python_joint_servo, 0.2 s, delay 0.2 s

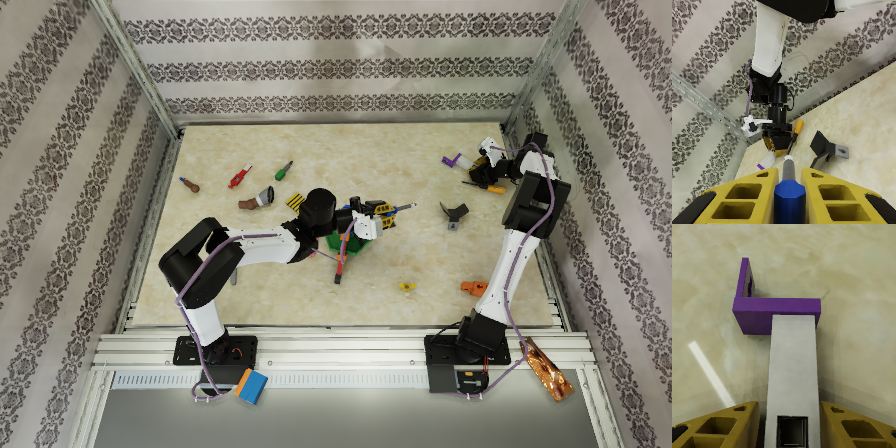R joints -25 151 121 -41 -49 -65, 553 -426 14, 51 60 -62, 75 -66 -2, 30. L joints -46 102 52 45 28 44, 273 -117 216, 23 -97 -8, -74 -11 -67, 12. Camera -173 -11 966, 49 2 -87, 0 -100 -2
right.servo_j([-0.442, 2.630, 2.112, -0.719, -0.853, -1.128])
right.gripper.move(0.030)
left.servo_j([-0.795, 1.784, 0.907, 0.790, 0.496, 0.776])
left.gripper.move(0.012)

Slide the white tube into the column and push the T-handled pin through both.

right.servo_j([-0.444, 2.630, 2.120, -0.727, -0.854, -1.131])
right.gripper.move(0.000)
left.gripper.move(0.000)
